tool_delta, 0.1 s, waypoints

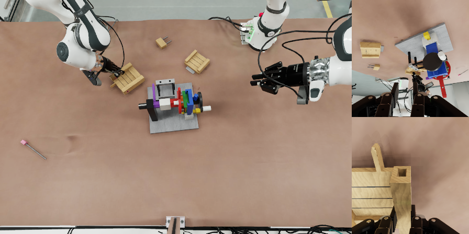R -325 882 601, 34 88 33, -66 -3 75, 24. L 292 631 381, -73 63 26, -39 -8 -92, 27. Camera 932, -2 94 34, 100 2 0

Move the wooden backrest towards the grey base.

R508501510504501498476 L501501500501500500499
